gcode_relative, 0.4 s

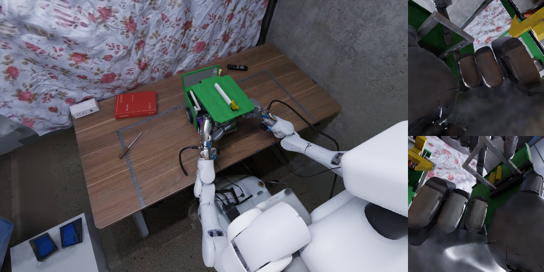R 455 -39 254, -8 98 16, -99 -7 -9, 79, tips -76 -117 232, -74 -211 232, -25 -142 141, -5 -144 132, 11 -151 128. L 459 7 239, 8 -99 12, 99 9 9, 63, tips -78 128 218, -82 207 221, -35 149 126, -22 154 116, -3 163 109. Camera 30 341 963, 46 -23 -86, -45 -89 0

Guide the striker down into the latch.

T1 G91 G1 X1.6 Y6.9 Z0.7 A0.0 B0.1 C0.0 S80.6
T2 G91 G1 X0.0 Y0.0 Z0.0 A0.0 B0.0 C0.0 S20.9
